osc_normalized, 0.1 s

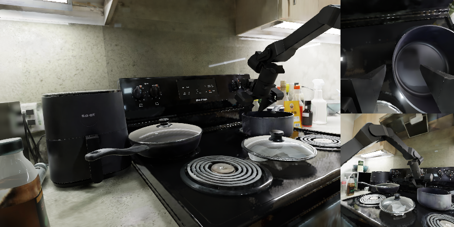R 505 -239 104, 49 -22 -85, -32 -95 6, 63. Camera 81 463 219, 82 -56 -13, -57 -82 -7

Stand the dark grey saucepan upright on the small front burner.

[0.011, 0.000, 0.000, 0.008, -0.002, -0.018, -0.47]
